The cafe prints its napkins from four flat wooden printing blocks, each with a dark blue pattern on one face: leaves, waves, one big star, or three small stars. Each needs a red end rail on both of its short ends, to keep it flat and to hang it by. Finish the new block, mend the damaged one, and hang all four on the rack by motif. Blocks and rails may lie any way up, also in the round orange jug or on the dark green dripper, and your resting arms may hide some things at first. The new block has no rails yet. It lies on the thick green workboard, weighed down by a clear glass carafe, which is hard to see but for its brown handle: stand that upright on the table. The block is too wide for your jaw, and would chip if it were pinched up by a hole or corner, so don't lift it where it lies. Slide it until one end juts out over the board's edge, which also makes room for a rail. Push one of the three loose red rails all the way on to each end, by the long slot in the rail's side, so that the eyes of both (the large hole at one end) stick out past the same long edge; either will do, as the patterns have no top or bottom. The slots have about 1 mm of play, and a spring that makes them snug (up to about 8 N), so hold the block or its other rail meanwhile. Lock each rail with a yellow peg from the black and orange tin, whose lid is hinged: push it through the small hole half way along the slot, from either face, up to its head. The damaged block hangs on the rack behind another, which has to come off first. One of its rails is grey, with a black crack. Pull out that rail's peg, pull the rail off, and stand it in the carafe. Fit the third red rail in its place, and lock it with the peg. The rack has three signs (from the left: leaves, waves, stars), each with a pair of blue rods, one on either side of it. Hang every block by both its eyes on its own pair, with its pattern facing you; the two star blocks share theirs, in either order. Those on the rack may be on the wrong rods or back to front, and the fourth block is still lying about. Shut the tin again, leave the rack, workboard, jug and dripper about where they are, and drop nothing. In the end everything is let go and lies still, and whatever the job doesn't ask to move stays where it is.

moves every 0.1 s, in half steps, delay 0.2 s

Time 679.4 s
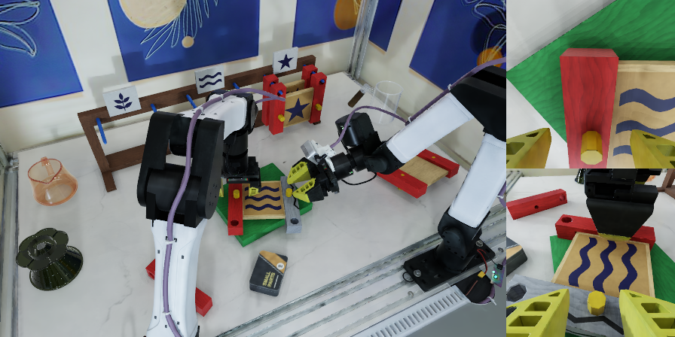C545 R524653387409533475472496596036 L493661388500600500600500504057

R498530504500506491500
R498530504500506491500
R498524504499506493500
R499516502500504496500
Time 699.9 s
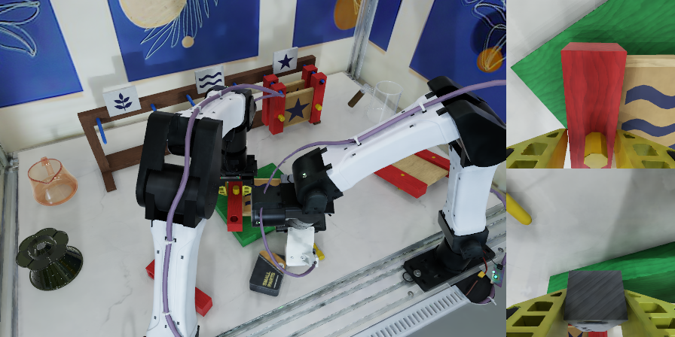C545 R527664371497587550400500493033 L493658387500600498600500503032

R535474504500506489490 L469476497501496513490
R539476506501506487490 L464476497501496513490
R541476505501508487490 L461478498500496515490
R545476507502508486490 L458476497500496515490
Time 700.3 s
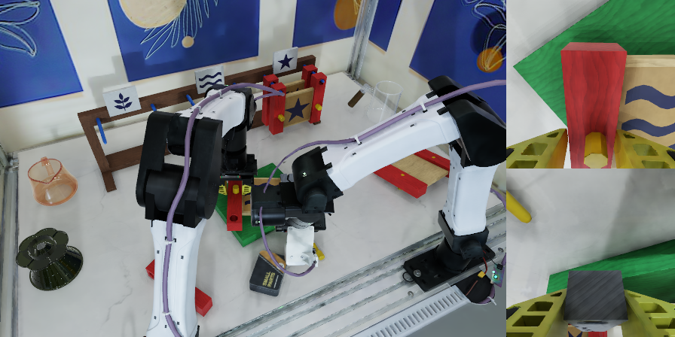C545 R526663371497587550400500493033 L493657387500600498600500503032

R548474506500508485490 L455474498501496518490
R548474506500508485490 L455474498501496518490
R548474506500508485490 L455474498501496518490
R548474506500508485490 L455474498501496518490
R547474507500510485490 L455474498501496518490
R550478506501508483490 L458478497499496517490
R548484506501508483490 L460486498500496515490
R531488503500504489490 L480490502503498508490
R503490497 L516494509506504496490
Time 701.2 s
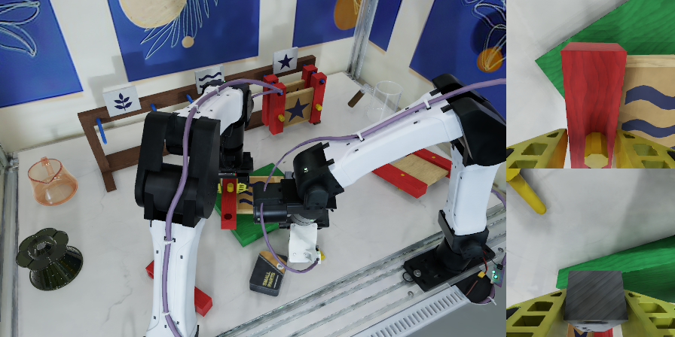C545 R530661372502587550400505496033 L487655386493600496600507505032

R489494495 L533496514508506491490
R485498495499496506490 L534500513507506490490
R485500495499496506490 L529502513507504490490
R485500495499496506490 L520502513507502490490
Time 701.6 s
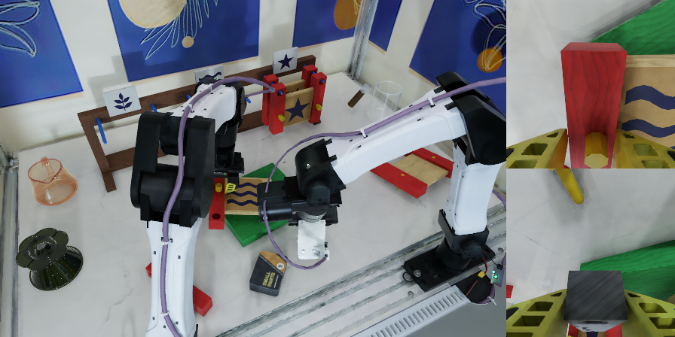C545 R534660372507586550400509498033 L483654385487599495599513506032

R486500498 L514502513506500492490
R486500498 L509502508502500495490
R488502497 L505504502
R492502499
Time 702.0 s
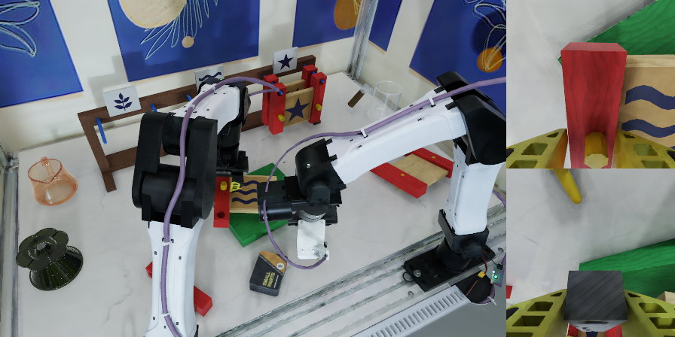C545 R534660372506586550400508498033 L486654387490599498599510505032

R495502498
hold
hold
hold
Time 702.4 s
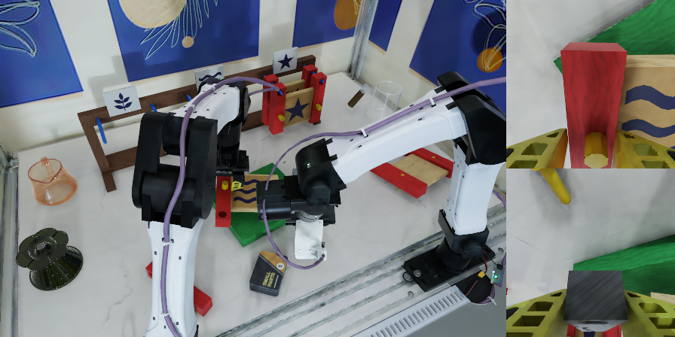C545 R532660372504587550400506498033 L486654387491600499599509505032

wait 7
R517482512502506501490
R530464522502510505490
R538448543503522512490
R547444562506532516490
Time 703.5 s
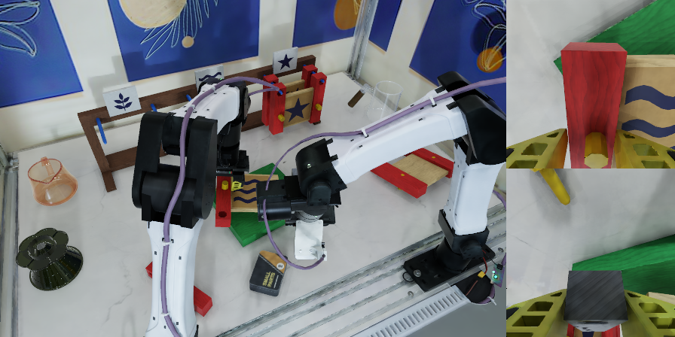C545 R532659372503587550400505497033 L486654387491600499599509505032

R545462561507532510490
R544470563509538510490
R542472564508540512490
R542466573509548519490
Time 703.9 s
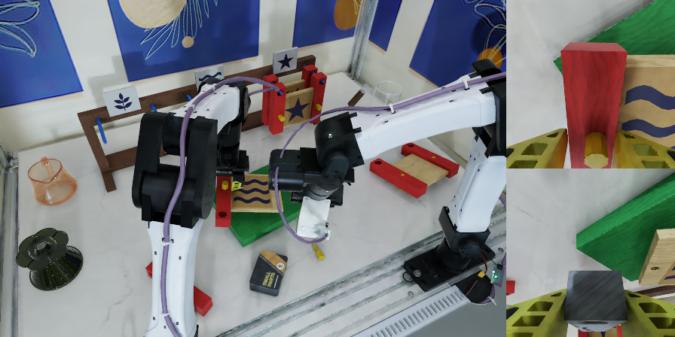C545 R535650379499586550400494508033 L486654387491600499599509505032

R544460578509550524490
R541462575511550525490
R537464571510550526490
R534468567510550526490
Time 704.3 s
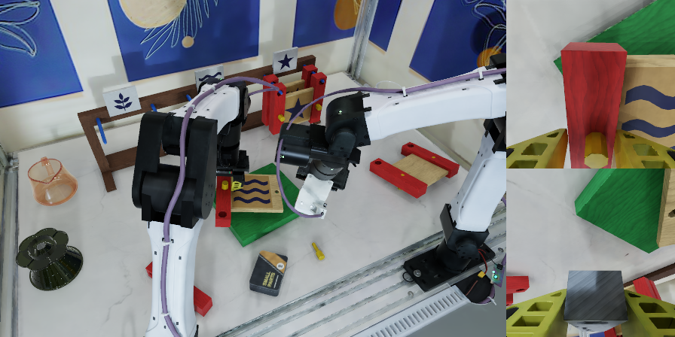C545 R539645389500585552405483527033 L486654387491600499599509505032

R530468566511552529490
R524466565512552533490
R519464567513552536490
R516460568512552538490
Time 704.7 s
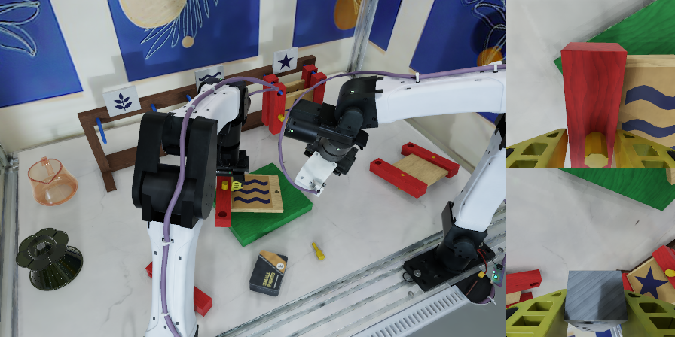C545 R544641398503584555416472547033 L486654387491600499599509505032

R511458570513552541490
R506454570516552544490
R504452570518550545490
R506452570518550545490 L513500501499488497490
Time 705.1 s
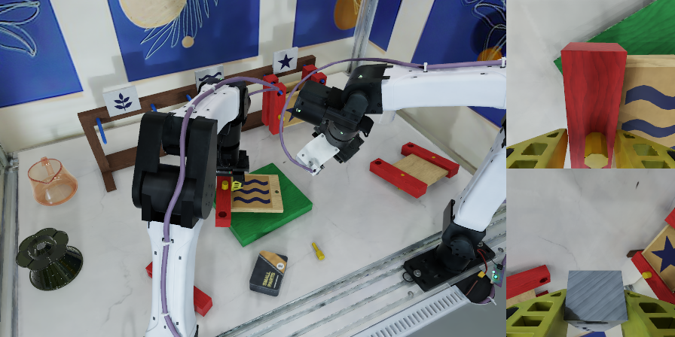C545 R548638406506583556433462564033 L486654387491600499599509505032

R506452570518552545490 L526500505501476494490
R507452573519552546490 L538498508501464494490
R507452573519552547490 L546498509501458494490
R509450574520552548490 L548498510499452493490
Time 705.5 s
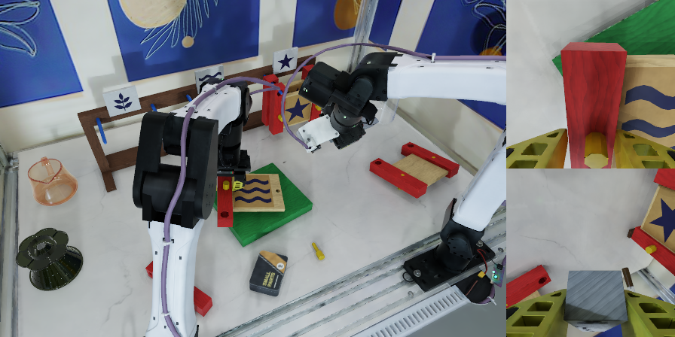C545 R551634414506581558455450574033 L488654387492600499599508509032

R511448575520552548490 L548498506499450493490
R511446575522550549490 L546498505499446493490
R512446573522550549490 L544498504498446495490
R514448574522550549490 L543504506496448494490
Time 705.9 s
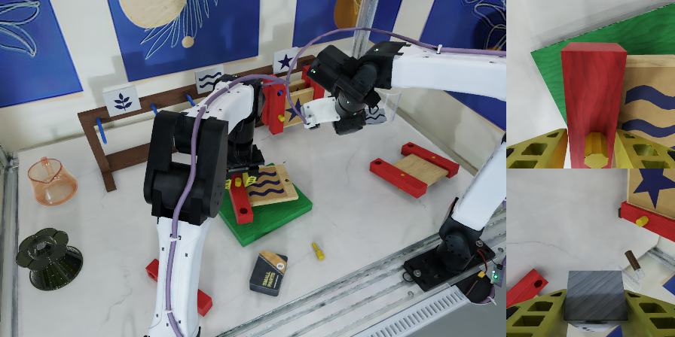C545 R554630423508579561481441579033 L495653389494600499596506528032

R514446574524550550490 L541510507497452492490
R515446576524550550490 L527520503496464494490
R516446577525548548490 L517526501497474497490
R518446578525548548490 L510528502499484497490
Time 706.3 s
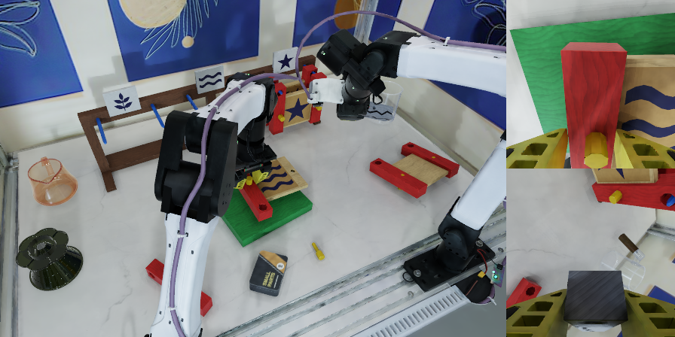C545 R559626432509576564508435576033 L501654390496600498588504547032

R518450578525548548490 L509532504499488497490
R521452577525548548490 L507534503499492497490
R522456579527548549490 L508532506501494498490
R524458580527548549490 L508526506501494498490
